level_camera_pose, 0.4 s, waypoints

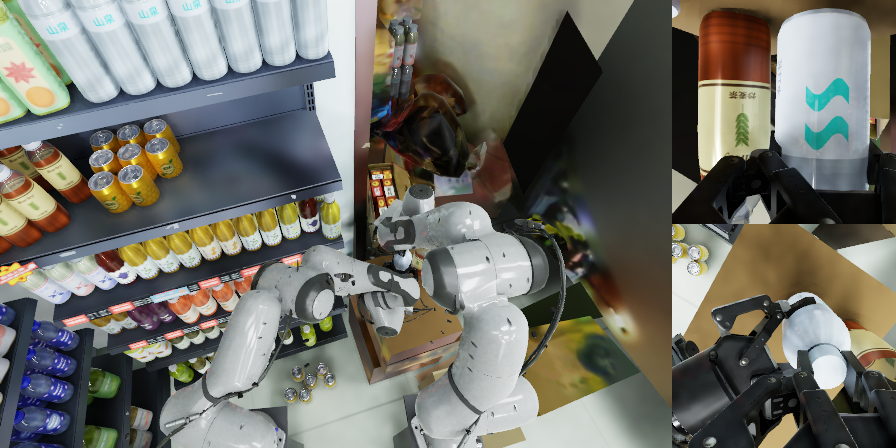R 215 1175 649, 0 100 0, 66 0 75, 30. L 217 1271 656, 26 34 90, -96 0 28, 60. Camera 740, -2 84 55, 100 3 0
R554794412500600500566500575030 L554818414526534590404500528060

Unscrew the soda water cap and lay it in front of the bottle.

R554793412500600500551500586000 L554817414526534590404501528021
